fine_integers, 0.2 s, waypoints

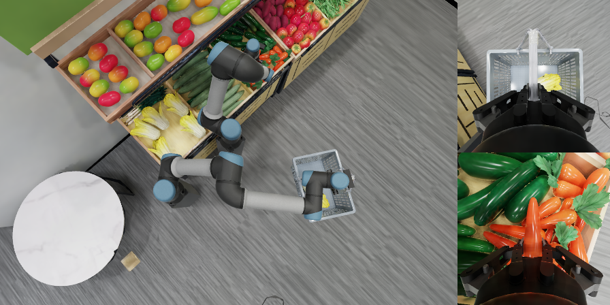R 285 -746 308, 8 -24 -97, -94 -33 0, 34. L -592 -434 507, -14 -22 -96, -85 53 0, 17. Camera -286 42 1839, 15 -14 -98, -69 -72 0
28528,-74566,30844,24273,-17224,3128,3391,-59193,-43356,50745,14015,-25431,1898,1728

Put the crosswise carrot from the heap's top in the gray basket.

28550,-74518,30857,24247,-17204,3151,0,-59192,-43353,50722,14020,-25446,1886,29
